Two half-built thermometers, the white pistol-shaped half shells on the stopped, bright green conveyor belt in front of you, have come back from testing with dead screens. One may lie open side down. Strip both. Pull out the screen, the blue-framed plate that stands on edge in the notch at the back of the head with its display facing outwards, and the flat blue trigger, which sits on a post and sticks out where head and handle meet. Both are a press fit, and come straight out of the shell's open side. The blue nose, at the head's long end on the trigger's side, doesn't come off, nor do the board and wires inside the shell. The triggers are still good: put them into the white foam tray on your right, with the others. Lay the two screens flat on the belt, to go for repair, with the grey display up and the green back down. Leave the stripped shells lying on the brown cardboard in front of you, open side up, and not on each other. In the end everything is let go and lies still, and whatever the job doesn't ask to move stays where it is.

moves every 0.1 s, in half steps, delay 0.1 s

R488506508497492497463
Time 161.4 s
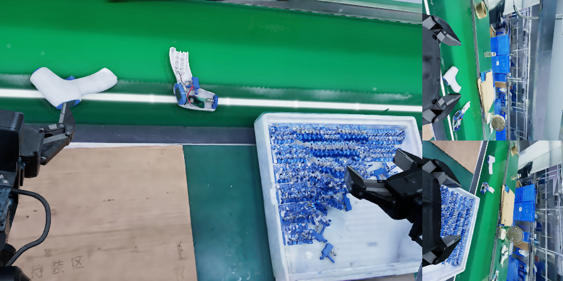C564 R624667315471560575593500536104e629661205 L486667325507528596600499493107e485663190

R476512518494486494463
R451522538489472485471
R432530552485460479489
R422536560485452478500
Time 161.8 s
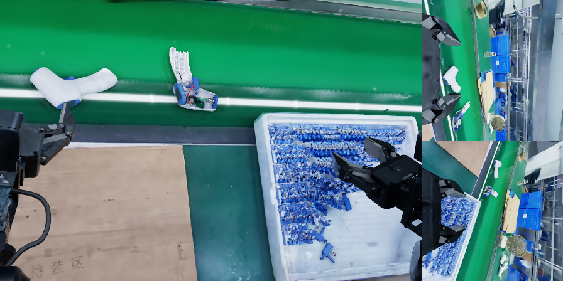C564 R615672321465568564586496552071e637658214 L486667325507528596600499493107e485663190

R421540562484450476500
R421542564484450474500
R422540566484452476500
R424542567484454476500
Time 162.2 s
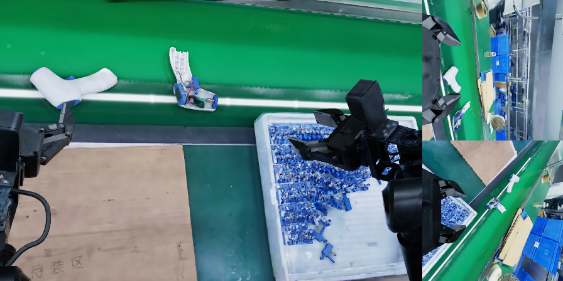C564 R598683332458581540561493579071e647651239 L486667325507528596600499493107e485663190

R427542569484454476500
R429544568486454475500
R429546570487456477500
R430546565487458479500
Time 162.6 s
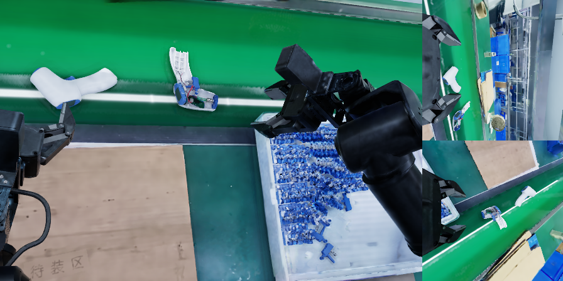C564 R583694343462591515530497595071e641642263 L486667325507528596600499493107e485663190

R433542562487460479500
R451530546491472484500
R464516534495482489500
R484506517498492494500
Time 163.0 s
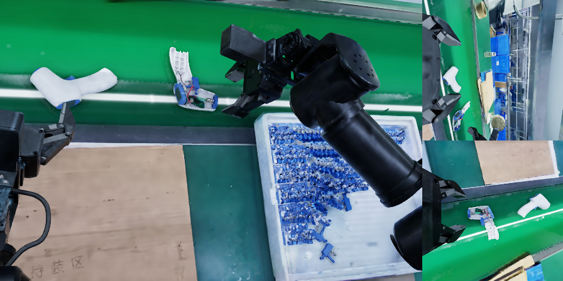C564 R573702352471596501508502600071e628636277 L486667325507528596600499493107e485663190

R494500508
hold
hold
hold
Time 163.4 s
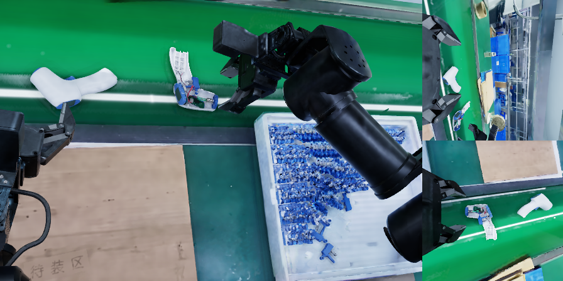C564 R572702352472596500508502600071e625635279 L486667325507528596600499493107e485663190

hold
R498508501
R496516501
R491534499
R489550497
R487556493498502501500
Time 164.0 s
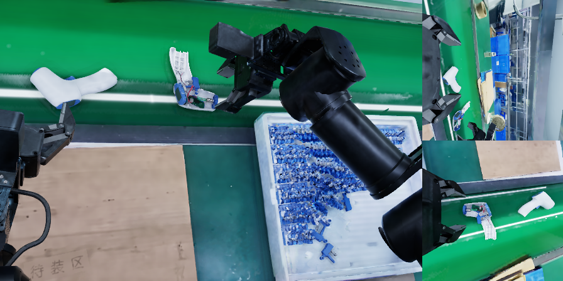C564 R571707354472596501508501600071e622636279 L486667325507528596600499493107e485663190

R487552493
R489540493
R492530494
R495520497
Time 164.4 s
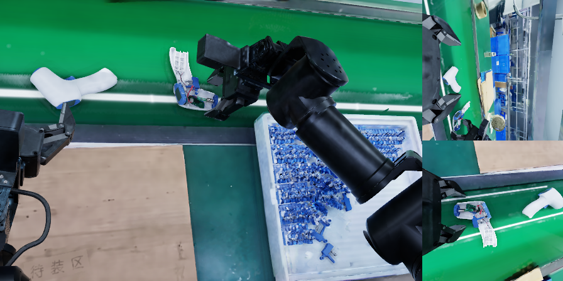C564 R569715353472596501508501600071e618637279 L486667325507528596600499493107e485663190

R495514497
R497508497498500501460
R499504498498500501460
R499500498498500501460
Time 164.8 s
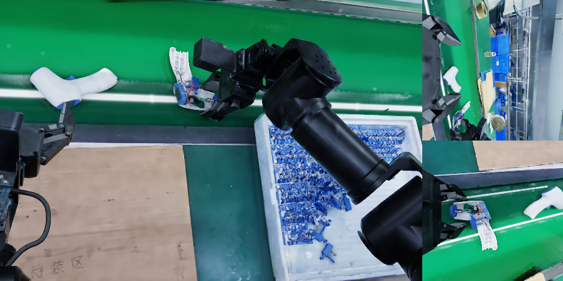C564 R568717353472596501508502600044e616638279 L486667325507528596600499493107e485663190

R497500499501500502460
R498500501501500502460
R499500498500500500460
hold
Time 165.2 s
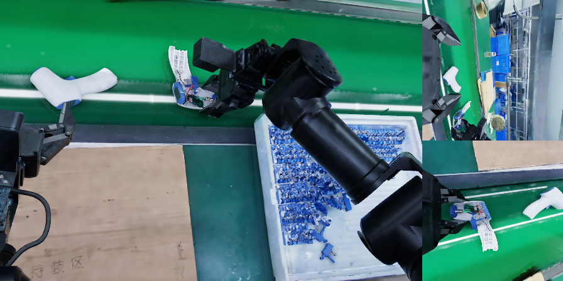C564 R568717353471596501508502600044e616638279 L486667325507528596600499493107e485663190

hold
hold
hold
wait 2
R500490500 L513506488497508503460
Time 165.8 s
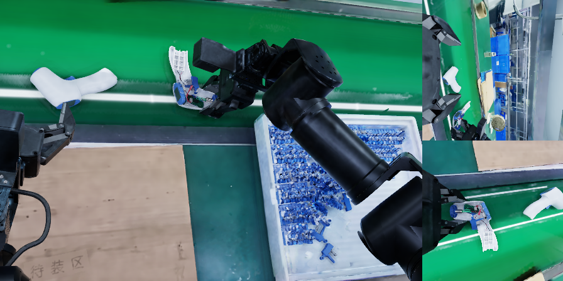C564 R568717353471596501508502600044e617638279 L486667325507528596600499493107e483663189

R500478500 L523512474493516504460
R495464491500490500490 L547524448486532509467e425472467
R492454481500480500490 L566532429481544512487e402462461
R485460465502462499490 L573542417480550517500
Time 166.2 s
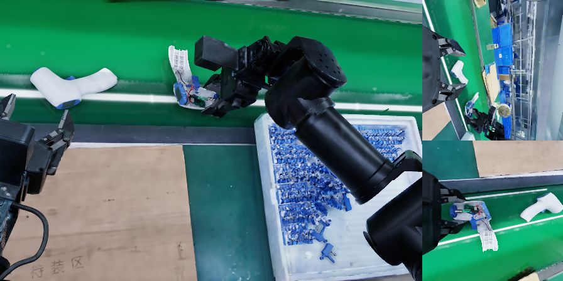C564 R567711350472596498501503600044e620637278 L494671316525538589596503472067e474659186

R481468451504446499490 L580546413480552517500
R477478440504438499490 L579552411478552517500
R477482438504436499490 L577552411478552515500
R477484438504436499490 L576556414478550515500
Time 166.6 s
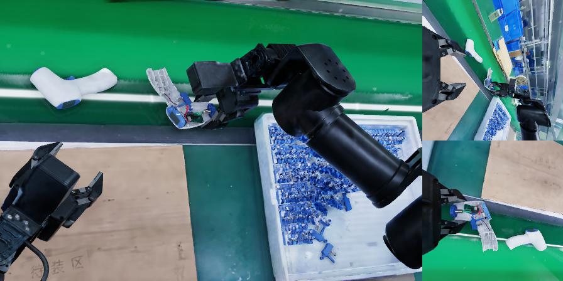C564 R562706337475596488459501591044e627636278 L511681298550554568578506438067e457651184

R477484440504436499490 L575558416479550515500
R477486440503436497490 L572556421481548514500
R475488441503436497490 L566558427481546514500
R473490439504436499490 L549542447486534509500
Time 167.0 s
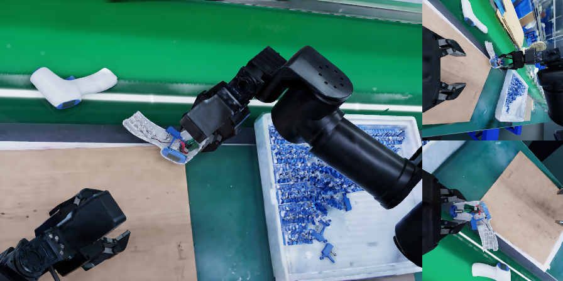C564 R558704324484597479422501562044e628635278 L526693281562568539552501415067e448646191

R473492439504436499490 L532528467492522507500
R470494438502436499490 L514514483497510503500
R469494439502436499490 L505504494
R471498440504436499490e469482522
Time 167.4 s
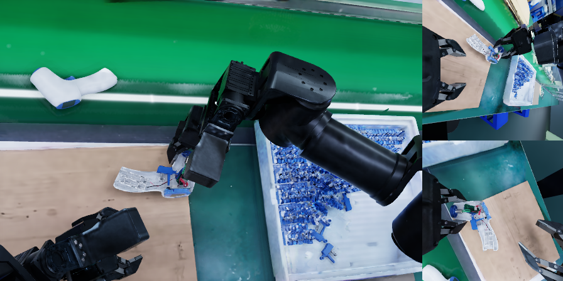C564 R553703310496597476402500520044e625633280 L530696277564570531544500410067e446646196

R472502442504438499490e465480521
R478514455501450497490
R480526469502464499490
R489534485502482499490
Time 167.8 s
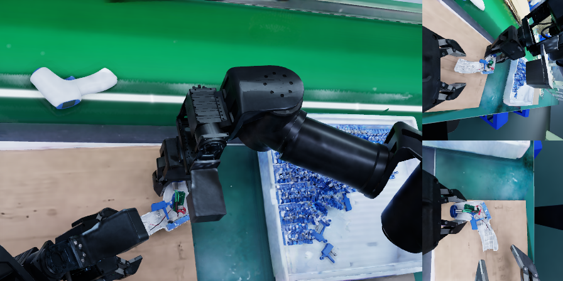C564 R548706300505597478401501483044e619632283 L530697277564570531544500410067e446646196

R494536494500494500490
R497526499
R499516496
R497506499500498500521
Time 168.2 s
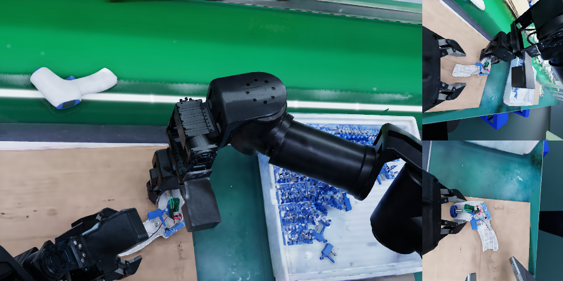C564 R548711300506597478402501481044e616633283 L529697277564571531544500410067e446646196

R497504499500498500521
R497500499500500500518
R497500499500500500506
hold
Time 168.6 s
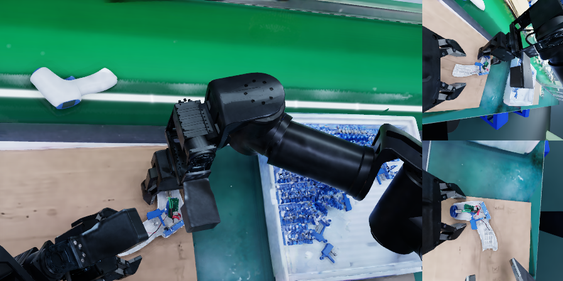C564 R548712300506597478402501480063e616633283 L529697277564571531544500410067e446646196

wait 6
R499484503 L503508501
R499470504 L505516503
R498446507498506507500 L511532501
R499432511495512512500 L517544501499502498500
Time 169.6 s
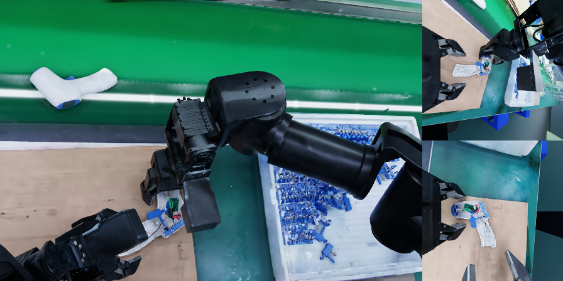C564 R547707299504597476402500481064e619632282 L530700278564571531544500410067e447647196

R503446503491526524500 L519546500
R504462492484536536500 L518542505
R513482481477544541500 L519530507
R514490479476548543500 L519522507
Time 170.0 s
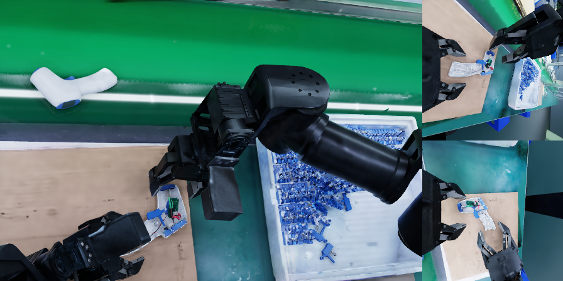C564 R546697297469590468405471511064e634633276 L534709278564571530543499410067e450650197

R516494476476552539500 L514512506
R518498476475556535500 L511506503
R515498474476558530500 L507502502499500498460
R517502474475558527500 L505500503499500498460
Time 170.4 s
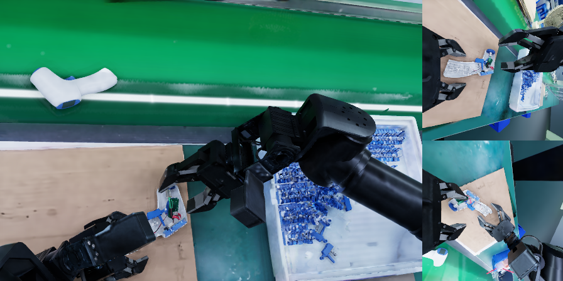C564 R547695295438574473425455548064e649636264 L535711279565570530543499410056e451651198

R515500472475558527500 L503500501500500500460
R516504472474560523500 L503498501500500500460
R515506472474560516500 L503498501500500500460
R514506471474562510500 L503498501500500500460
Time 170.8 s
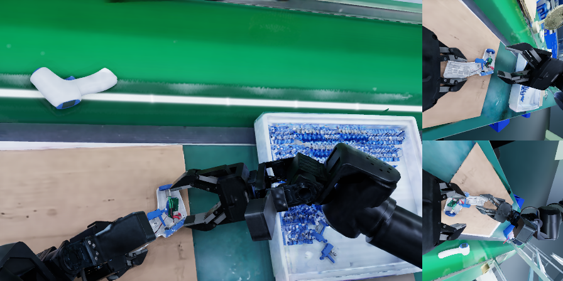C564 R549695292419558494463456582064e660637249 L535711279564570530543499410042e451651198

R512504471473562508500
R511502469473562506500e522506428
R510504472472562504500e510514430
R507502469472562504500
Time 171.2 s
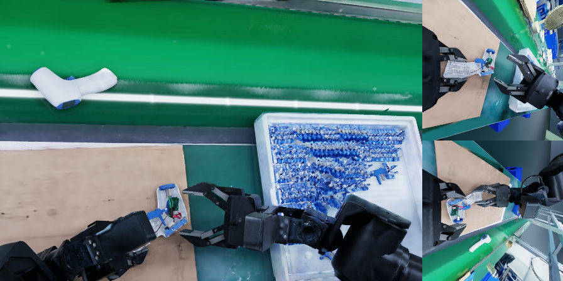C564 R551696289420556524509472596064e664638236 L535711279564570530543499410042e452651198

R503504470470560497500
R502502472469558493500
R497496478470558490500
R500498481469560487500
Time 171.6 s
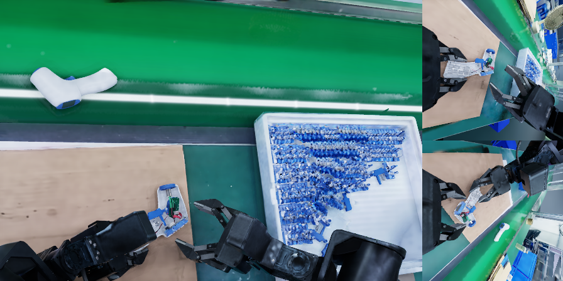C564 R554699284441568543550490586064e656647224 L536711279564570530543499410042e452651198

R495494483472558490500e363592415
R494494487474556491500e334580409
R494496487478542496500
R491494492485528500500
